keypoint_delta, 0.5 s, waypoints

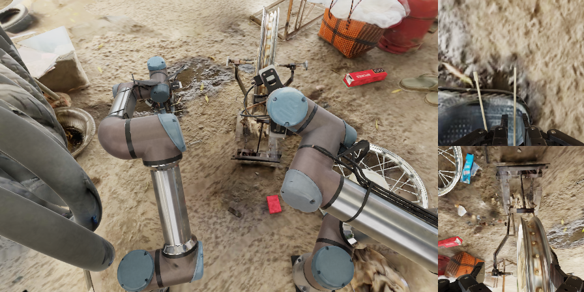R 181 616 557, 14 70 70, -99 4 16, 87. L -261 1049 873, 0 100 0, 27 0 -96, 20. Camera 1092, 0 85 53, 100 0 0

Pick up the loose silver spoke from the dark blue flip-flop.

R500500500500500500500500500 L500509500499500504502500495
